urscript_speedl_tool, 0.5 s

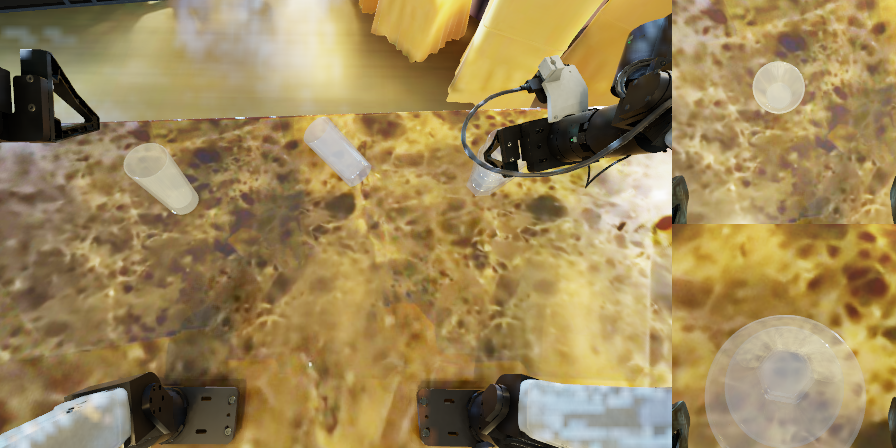R 291 410 310, -13 86 49, 97 0 26, 98. L -282 236 209, 2 89 45, 100 -2 0, 98. Camera 544, 1 92 40, 100 -1 0

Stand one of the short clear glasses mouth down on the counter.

speedl(in_tool([0.001, -0.001, 0.028, 0.00, 0.00, 0.00]), a=5) # right
rq_move(0) # right
speedl(in_tool([0.000, 0.000, 0.000, 0.00, 0.00, 0.00]), a=5) # left
rq_move(0) # left
